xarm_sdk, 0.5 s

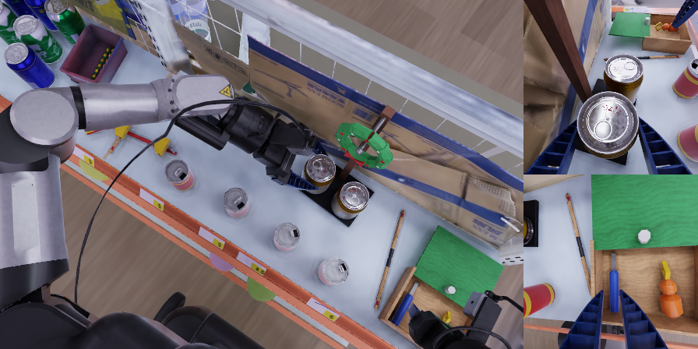R 321 -275 68, 36 23 -90, -6 -96 -26, 20. L 463 28 87, 13 -84 -53, -99 -15 0, 65. Camera 201 4 843, 25 15 -96, 52 -85 0
right.set_servo_cartesian([320.8, -275.4, 67.5, -163.7, -19.7, -9.0])
right.set_gripper_position(169)
left.set_servo_cartesian([463.0, 28.3, 86.8, 180.0, -57.8, -81.1])
left.set_gripper_position(544)

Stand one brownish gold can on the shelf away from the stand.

right.set_servo_cartesian([320.7, -275.4, 67.5, -163.7, -19.7, -9.0])
right.set_gripper_position(163)
left.set_servo_cartesian([467.1, 75.7, 115.3, 177.2, -60.8, -75.7])
left.set_gripper_position(458)
